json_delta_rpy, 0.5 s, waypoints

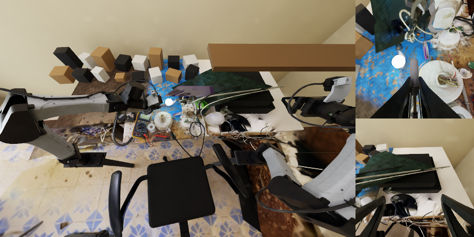R 189 -533 316, 84 1 -54, 1 -100 0, 98. L 290 75 123, 34 -64 -69, -94 -26 -21, 15. Camera -68 -34 657, 45 -2 -89, -1 -100 1

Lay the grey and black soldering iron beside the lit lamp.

{"right": {"position": {"x": 0.0, "y": 0.0, "z": 0.1}}, "left": {"position": {"x": 176.2, "y": -35.4, "z": -56.4}, "rotation": {"roll": 3.1, "pitch": 5.5, "yaw": 13.2}, "grip": 0.00}}
